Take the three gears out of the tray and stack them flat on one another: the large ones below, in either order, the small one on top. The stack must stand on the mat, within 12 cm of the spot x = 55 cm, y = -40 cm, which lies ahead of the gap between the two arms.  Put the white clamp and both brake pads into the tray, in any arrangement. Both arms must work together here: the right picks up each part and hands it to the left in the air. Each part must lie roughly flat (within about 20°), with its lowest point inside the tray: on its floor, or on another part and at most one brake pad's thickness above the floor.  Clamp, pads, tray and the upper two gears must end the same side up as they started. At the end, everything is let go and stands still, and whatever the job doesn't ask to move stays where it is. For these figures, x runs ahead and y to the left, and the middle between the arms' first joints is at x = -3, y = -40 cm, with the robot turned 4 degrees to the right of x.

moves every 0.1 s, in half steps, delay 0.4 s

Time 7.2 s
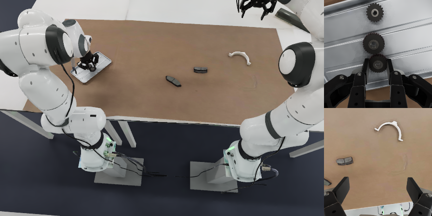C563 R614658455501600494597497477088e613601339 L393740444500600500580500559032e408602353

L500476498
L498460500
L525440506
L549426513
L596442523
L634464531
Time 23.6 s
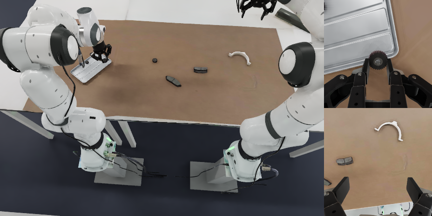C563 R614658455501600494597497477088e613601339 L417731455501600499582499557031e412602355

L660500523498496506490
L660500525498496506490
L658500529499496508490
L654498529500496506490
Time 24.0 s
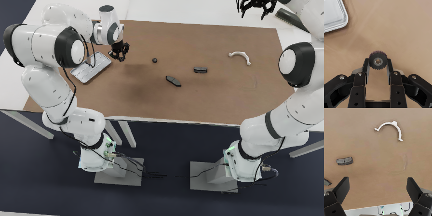C563 R614658455501600494597497477088e613601339 L444730456502600500582498557031e417603357

L649498532500496506490
L622510529500496506490
L598522527503494508490
L556532522503494508490
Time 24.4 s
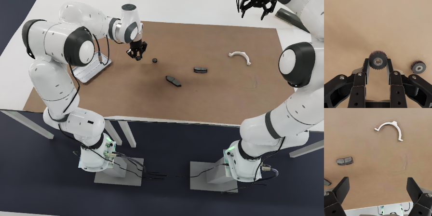C563 R614658455501600494597497477088e613601339 L470730458503600499582498557031e423607364

L525536516503494508490
L503522514502496506490
L493506515504496506490
L491492513506496504490
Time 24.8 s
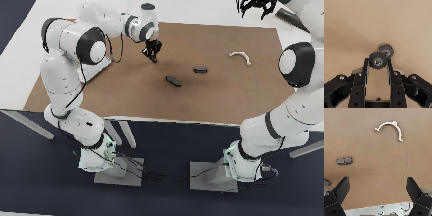C563 R614658455501600494597497477088e613601339 L491733460503600498582499557031e430613372

L491488513506496504490
L489490511506496504490
L489490511506496504490
L489490511506496504490
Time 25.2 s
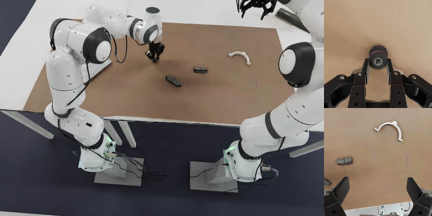C563 R614658455501600494597497477088e613601339 L494738461502600497582501557031e433616376

L489490511506496504490
L489490511506496504490
L491490509504496504490
L494492504
L498492500
L500494496
L500494496
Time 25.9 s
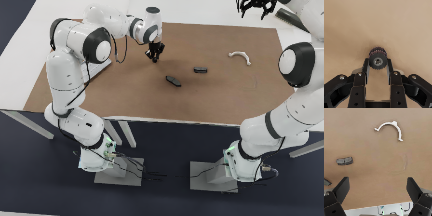C563 R614658455501600494597497477088e613601339 L493737462501600498581500558031e433616376

L500494496
L500494496
L500494496
L500494496
L500496494
L498496494
L496496496
L496496496
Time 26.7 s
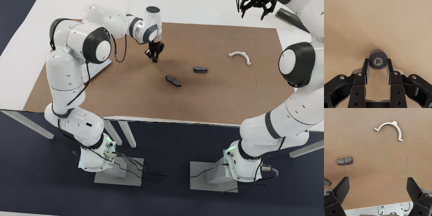C563 R614658455501600494597497477088e613601339 L493737463500600499581500559031e433616376

L496496496
L496496496
L498496494
L498496494
L498496494
L496496496
L496496496
L496500496
L498504496
L498508496
L498510498
L498510496
L498510496
L498510496
L498510496
L498510496
L498510496
L500508498500500500519
L500506500500500500519
L500504502500500500519
L502502502500500500515
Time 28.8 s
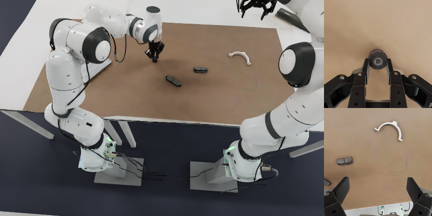C563 R614658455501600494597497477088e613601339 L493737463500600499581500559031e433616376

hold
hold
hold
hold
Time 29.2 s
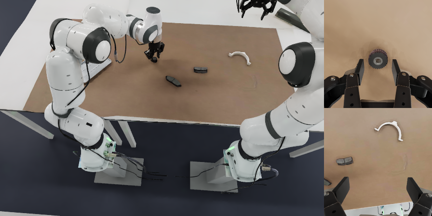C563 R614658455501600494597497477088e613601339 L492737462500600499581501559049e433616376

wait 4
L502484502
L502468502
L480444501
L456424497500498500500
L403432493500494500500
L361446486500494500500
L330468476500494498500
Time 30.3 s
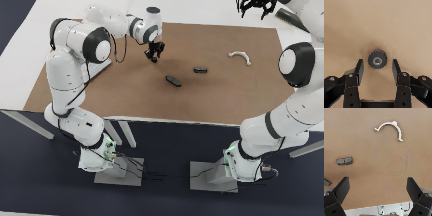C563 R614658455501600494597497477088e613601339 L493737463500600499581501559050e432616375

L317484467498494496500
L321488465500494494500
L329488464500494494500
L333488464501494492494
